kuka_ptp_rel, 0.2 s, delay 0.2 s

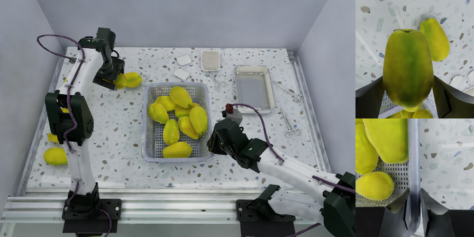R joints 44 63 33 -19 15 44, 221 -119 96, 65 26 -71, 2 -94 -33, 14. L joints -7 121 114 -67 -11 -77, 469 250 142, 31 15 -94, 92 -31 25, 67. Camera -159 7 962, 49 0 -87, 1 -100 0

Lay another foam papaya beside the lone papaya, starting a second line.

R: GRIP(0.0)
L: PTP_REL {A1 2.49, A2 3.55, A3 2.89, A4 0.38, A5 0.72, A6 -2.43}
L: GRIP(36.5)
